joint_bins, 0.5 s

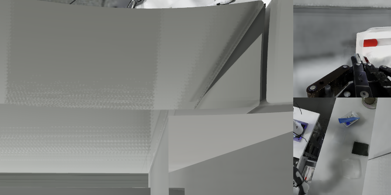R joints -43 50 -20 -94 27 120 -80, 509 312 -157, -30 -5 -95, -95 -5 30, 3. Camera 251 711 1371, 2 -22 -97, -100 -7 0

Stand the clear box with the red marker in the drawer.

129 128 127 127 130 129 127 0
